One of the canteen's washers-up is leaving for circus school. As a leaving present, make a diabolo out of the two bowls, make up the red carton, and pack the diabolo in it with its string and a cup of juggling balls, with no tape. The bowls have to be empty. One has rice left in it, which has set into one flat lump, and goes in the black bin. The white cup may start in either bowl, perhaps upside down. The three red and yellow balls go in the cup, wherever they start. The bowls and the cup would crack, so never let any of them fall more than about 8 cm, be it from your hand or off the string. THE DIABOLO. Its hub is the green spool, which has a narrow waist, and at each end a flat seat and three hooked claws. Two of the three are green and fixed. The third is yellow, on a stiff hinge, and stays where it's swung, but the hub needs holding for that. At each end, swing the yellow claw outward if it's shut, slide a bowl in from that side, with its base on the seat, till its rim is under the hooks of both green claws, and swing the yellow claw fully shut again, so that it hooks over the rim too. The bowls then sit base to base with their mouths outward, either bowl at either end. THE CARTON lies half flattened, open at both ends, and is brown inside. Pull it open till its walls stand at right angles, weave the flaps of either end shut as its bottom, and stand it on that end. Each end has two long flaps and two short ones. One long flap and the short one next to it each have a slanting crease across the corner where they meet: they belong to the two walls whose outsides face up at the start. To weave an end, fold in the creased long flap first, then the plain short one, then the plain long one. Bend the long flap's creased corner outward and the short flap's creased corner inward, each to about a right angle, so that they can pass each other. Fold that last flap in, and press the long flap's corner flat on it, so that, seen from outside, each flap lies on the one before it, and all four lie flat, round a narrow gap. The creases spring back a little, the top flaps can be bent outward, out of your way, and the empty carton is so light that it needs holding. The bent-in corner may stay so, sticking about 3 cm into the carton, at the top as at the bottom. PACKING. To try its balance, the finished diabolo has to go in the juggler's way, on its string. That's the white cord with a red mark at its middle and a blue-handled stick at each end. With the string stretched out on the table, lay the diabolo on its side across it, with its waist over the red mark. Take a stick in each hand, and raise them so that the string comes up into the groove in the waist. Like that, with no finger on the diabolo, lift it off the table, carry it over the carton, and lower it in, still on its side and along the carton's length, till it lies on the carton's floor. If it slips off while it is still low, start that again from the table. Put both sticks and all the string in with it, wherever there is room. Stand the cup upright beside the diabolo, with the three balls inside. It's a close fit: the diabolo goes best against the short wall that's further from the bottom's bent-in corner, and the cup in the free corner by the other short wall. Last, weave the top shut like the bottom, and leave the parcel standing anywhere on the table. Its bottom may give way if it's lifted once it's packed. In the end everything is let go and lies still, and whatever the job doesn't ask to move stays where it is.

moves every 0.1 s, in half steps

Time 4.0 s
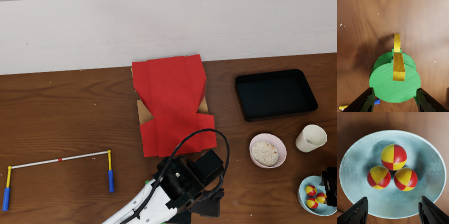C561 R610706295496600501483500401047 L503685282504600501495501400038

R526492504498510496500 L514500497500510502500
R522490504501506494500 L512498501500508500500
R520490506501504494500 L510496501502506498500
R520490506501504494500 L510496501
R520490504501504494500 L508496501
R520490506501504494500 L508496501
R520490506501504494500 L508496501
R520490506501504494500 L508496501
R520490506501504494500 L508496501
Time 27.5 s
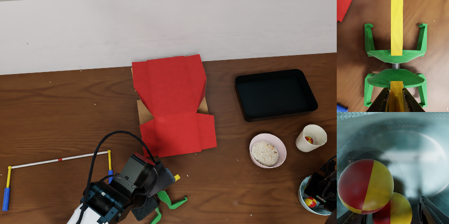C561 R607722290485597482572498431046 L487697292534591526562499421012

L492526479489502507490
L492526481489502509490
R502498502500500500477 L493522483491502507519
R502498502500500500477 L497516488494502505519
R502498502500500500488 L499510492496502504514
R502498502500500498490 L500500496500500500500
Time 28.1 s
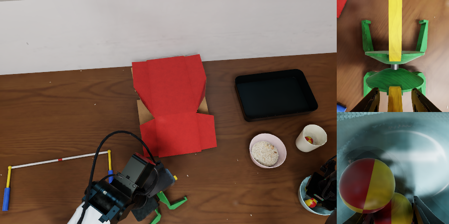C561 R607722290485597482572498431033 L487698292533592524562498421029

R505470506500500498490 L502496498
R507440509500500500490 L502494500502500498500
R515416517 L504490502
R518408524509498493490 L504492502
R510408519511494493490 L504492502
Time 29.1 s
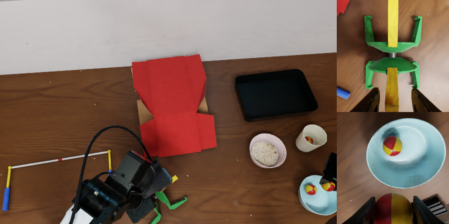C561 R608692298492599489579499438033 L485688290532592523563498422029

R510472589513472493490 L544426520497488492500
R508492591506474497490 L561456517488482495500
R506506589502476500490 L575474516484480497500
R504508591504478498490 L583480515482476496500
R502508564502484500490 L557486509486480497500
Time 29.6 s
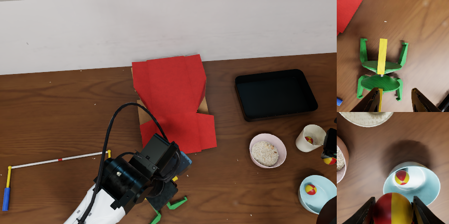C561 R611688314498600496586500448033 L497680294532593520569491428029

R504512567502484500490 L545492508486476499500
R509516577502484498490 L540496507482474498500
R512520589502482498490 L547500512482472498500
R508530591500480500490 L531510511480470500500
R510538591502482498490 L519512510478470500500
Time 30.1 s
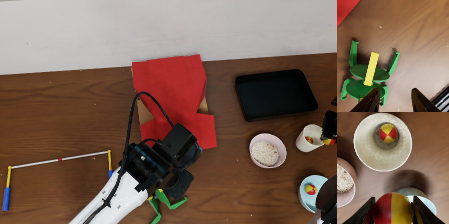C561 R615689330501600502590500456033 L505681297528595514581485443029

R508542589502482498490 L511512511478470500500
R501536558498486500490 L499516516476466500500
R495528532496490502490 L486520521472462500500
R493518515496494502490 L472526524468458499500
R493516513498494502490 L468528523468456499500
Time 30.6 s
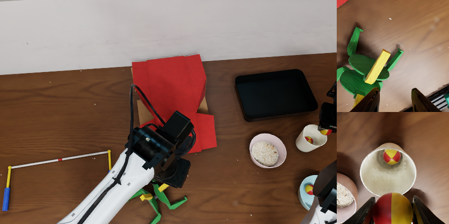C561 R617692338502600503592500460033 L503685300523597506591481464029

R493518513496494502490 L464526519468456499500
R493520511496494502490 L465524515468456499500
R493520511496494502490 L465520513470456497500
R493522511496494502490 L465520511470456497500
R493522511496494502490 L465520505468456497500
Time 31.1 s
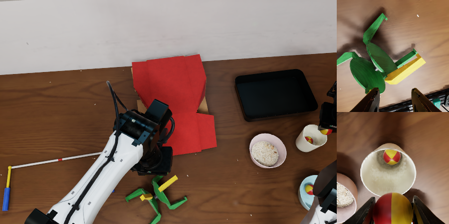C561 R617691338502600503592500460033 L493690304521598493598479499029

R493522511496496502490 L468522501468456497500
R493522511496496502490 L472524498468456499500
R493522511496496502490 L473524492466456499500
R493522511496496502490 L473528486464456501500
R493522511496496502490 L473532482464456503500
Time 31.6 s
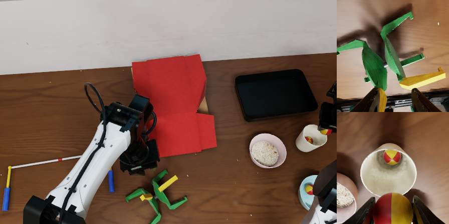C561 R617692338502600503592500461033 L486694306523596483594483530029

R493518509496496502490 L484526481470468501500
R495512508 L486526477470470501500
R500502504 L488526475472472502500
L486526475472472502500
L492522477476480502500
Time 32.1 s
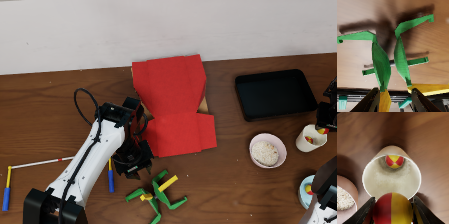C561 R616694339501600502592500462033 L483697304525594476588489547029

L494520477478482502500
L494520475478482502500
L492520473476478502500
L490522473476478502500
L492520475478480502500
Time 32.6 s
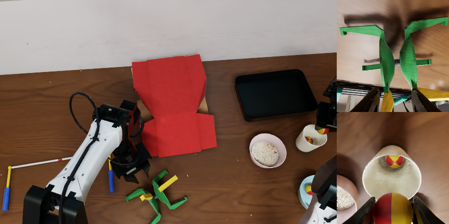C561 R616694339501600501593500462033 L481699302526592471582494557029

L496516480482486500500
L499512484486490501500
L499510486488494499500
L499510486488496499500
L499510486488496499500
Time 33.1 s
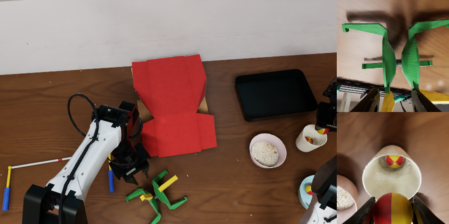C561 R616694339501600501593500462033 L481699301526591470580497561029

L499510486490496499500
L499508486490496499500
L499508486490498499500
L499508486490498497500
L499508486490498497500
L499508486490498497500
L499508486490498499500
L499508486490498499500
L501508488492498499500
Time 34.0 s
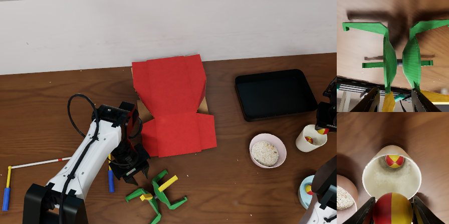C561 R616694339501600501593500462033 L481700301527591468579498561029

L501508488492498499500
L499508488492498499500
L501506490492498499500
L501506490492498499500
L501506490494498499500
L501506492494498499500
L499506490494498499500
L501506492494498499500
L501506492494498499500
L501504492
L501504492
R498520502 L503528486492498501500
R498538504 L508552481490498503500
R494556501 L510564475490498505500
R491564493496500504490 L513562471490498505500
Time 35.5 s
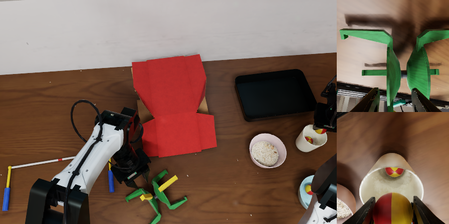C561 R617699341502600503593500462033 L481707299526590466578501562029

R491562491 L517552467492500503500
R491558489 L519548469494500501500
R491554487 L514532475494500501500
R491554487 L510516481494500501500
R491540487 L507508487
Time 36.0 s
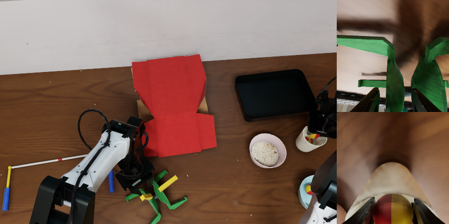C561 R617709341502600503593500463033 L482713296525591466578502562029

R491526485494500503490 L507508489
R493516489496500502514 L507506489
R493514489496500502507 L507506489
R493514489 L507506489
R493514489 L507506491
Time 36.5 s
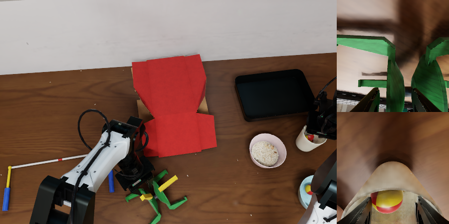C561 R616709341502600503593500463040 L482713296525590465578503562029

R493514489 L507506489
R493514489 L507506491
R495514492 L507506491
R497478494 L507506491
R497446494502502500500 L507506491
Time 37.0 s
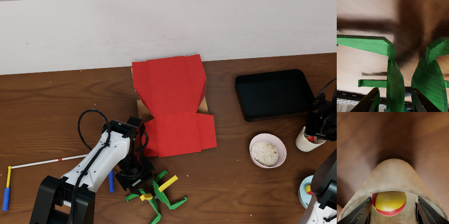C561 R615710339500600500593500463039 L482713296525590465578503562029

R500444500 L507506491
R507418513513500493500 L505506490
R509396513515500493500 L504504494
R509404513515500493500 L502504496
R510398503519492492507 L502502498
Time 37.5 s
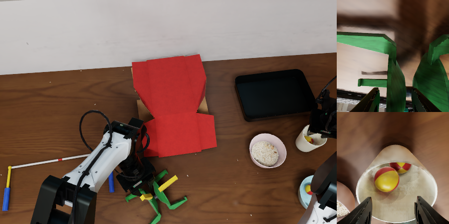C561 R615702338499600498593500463041 L483714295525590464578503562029

R506394480516484495507
R504398456516470497500
R503406444520458498500
R504442426518452502500
R505476420516450503500
